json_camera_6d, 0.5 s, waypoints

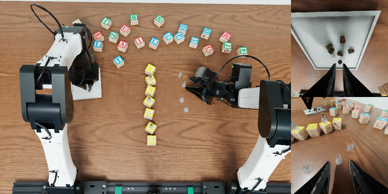R 166 -46 922, -83 -20 51, 40 -86 32, 38. L -209 -38 910, -1 54 84, 100 -7 5, 16. Camera 877, 2 -34 -94
{"right": {"position": [0.166, -0.046, 0.922], "rotation": [-0.377, -0.469, -0.799, 0.402, -0.860, 0.315], "gripper": 0.038}, "left": {"position": [-0.209, -0.038, 0.910], "rotation": [-0.084, -0.836, 0.542, 0.996, -0.067, 0.050], "gripper": 0.016}}

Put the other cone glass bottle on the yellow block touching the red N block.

{"right": {"position": [0.151, -0.045, 0.936], "rotation": [-0.377, -0.475, -0.795, 0.403, -0.857, 0.321], "gripper": 0.038}, "left": {"position": [-0.209, -0.037, 0.923], "rotation": [-0.073, -0.841, 0.536, 0.997, -0.062, 0.039], "gripper": 0.017}}
